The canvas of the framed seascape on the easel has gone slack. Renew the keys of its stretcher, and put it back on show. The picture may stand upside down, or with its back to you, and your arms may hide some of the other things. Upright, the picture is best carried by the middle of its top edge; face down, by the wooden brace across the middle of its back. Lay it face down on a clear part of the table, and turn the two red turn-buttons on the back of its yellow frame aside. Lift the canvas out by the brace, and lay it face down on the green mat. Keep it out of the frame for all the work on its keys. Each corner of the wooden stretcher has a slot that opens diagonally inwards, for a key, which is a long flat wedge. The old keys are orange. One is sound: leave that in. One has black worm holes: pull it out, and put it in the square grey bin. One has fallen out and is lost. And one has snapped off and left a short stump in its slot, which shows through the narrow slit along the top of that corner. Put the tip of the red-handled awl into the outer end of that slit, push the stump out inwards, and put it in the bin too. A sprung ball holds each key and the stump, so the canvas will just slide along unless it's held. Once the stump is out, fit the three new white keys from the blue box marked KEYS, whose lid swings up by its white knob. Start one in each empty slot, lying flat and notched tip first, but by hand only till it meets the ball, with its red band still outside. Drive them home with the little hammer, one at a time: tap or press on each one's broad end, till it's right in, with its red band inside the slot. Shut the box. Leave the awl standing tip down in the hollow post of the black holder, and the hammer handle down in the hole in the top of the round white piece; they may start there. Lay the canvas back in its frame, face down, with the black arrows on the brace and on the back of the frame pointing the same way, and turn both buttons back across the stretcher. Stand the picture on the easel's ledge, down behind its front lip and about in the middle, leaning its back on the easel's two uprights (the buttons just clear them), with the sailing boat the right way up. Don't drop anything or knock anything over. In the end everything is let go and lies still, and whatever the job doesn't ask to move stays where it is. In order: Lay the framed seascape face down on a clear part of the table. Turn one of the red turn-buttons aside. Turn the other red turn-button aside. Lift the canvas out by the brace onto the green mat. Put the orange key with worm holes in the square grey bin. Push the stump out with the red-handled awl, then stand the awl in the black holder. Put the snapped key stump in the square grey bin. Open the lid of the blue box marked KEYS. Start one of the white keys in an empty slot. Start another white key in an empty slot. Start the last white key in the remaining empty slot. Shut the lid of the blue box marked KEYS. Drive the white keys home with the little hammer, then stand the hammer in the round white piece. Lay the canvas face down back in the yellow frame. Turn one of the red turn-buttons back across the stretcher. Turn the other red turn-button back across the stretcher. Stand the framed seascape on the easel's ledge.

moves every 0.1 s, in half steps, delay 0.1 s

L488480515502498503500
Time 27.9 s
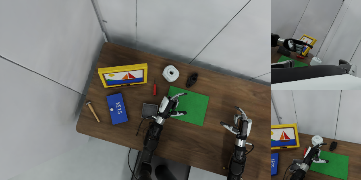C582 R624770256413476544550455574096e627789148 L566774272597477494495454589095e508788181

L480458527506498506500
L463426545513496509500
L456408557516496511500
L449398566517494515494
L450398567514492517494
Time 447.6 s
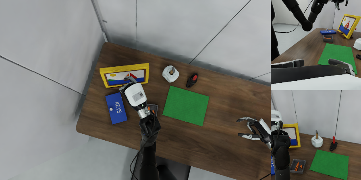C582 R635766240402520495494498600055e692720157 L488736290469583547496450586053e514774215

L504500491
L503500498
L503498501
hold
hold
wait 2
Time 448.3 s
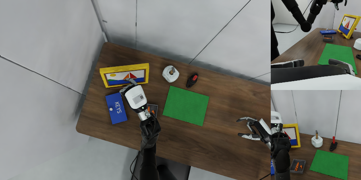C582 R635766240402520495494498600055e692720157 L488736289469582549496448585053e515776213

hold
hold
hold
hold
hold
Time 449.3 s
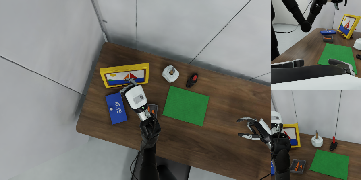C582 R635766240402520495494498600055e692720157 L488736289469581549496448585053e515776212

hold
hold
hold
hold
hold
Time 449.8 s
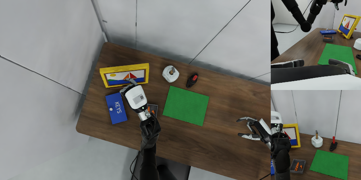C582 R635766240402520495494498600055e692720157 L488736289469581549496448585053e515776212

done
